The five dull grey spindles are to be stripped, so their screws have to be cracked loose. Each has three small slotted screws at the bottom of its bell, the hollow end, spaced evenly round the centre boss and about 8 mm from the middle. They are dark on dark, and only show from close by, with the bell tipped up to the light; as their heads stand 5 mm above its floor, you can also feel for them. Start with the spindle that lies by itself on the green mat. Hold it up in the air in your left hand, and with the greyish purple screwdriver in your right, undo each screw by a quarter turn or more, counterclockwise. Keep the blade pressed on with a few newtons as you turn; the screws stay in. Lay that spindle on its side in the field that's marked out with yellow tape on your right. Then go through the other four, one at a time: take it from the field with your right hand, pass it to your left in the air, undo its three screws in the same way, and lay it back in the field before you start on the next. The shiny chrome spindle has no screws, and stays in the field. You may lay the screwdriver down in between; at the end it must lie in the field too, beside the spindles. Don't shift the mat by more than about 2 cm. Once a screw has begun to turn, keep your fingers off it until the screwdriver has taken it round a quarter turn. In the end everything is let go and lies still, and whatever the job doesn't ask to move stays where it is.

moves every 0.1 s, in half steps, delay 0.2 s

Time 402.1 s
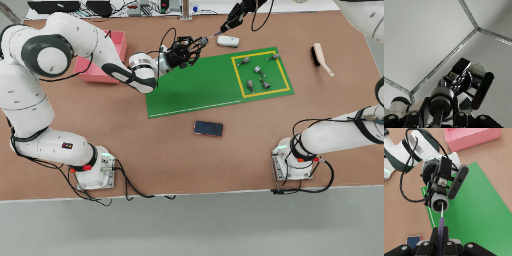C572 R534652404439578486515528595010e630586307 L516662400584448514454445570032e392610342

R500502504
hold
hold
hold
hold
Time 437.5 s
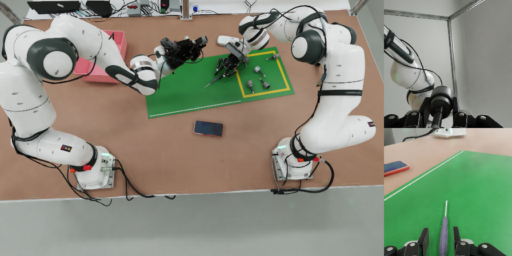C572 R542749411433543440434501575035e620636372 L516662400582446517447416489032e396610341

R484512495500510504500
R482512495500510504500
R482514497500508504500
R482514497500508504500
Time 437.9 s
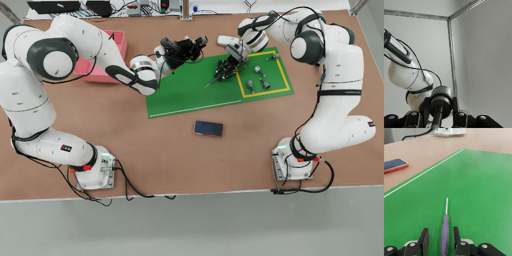C572 R542752410432543440434502575035e620637373 L516662400582446517447416489032e396610341

R482510499502508502500
R482506501502508502500e510498502
R484504501502508502500e510498500
R486504501500508502500
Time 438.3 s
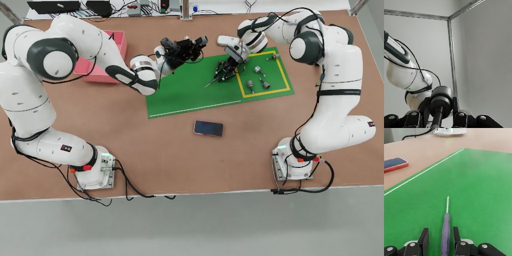C572 R541753410432542440434501575035e620638373 L516662400582446517447416489032e396610341

R492504502500508502500
R494504502500508502500
R496504500500508502500
R496504500500508500500
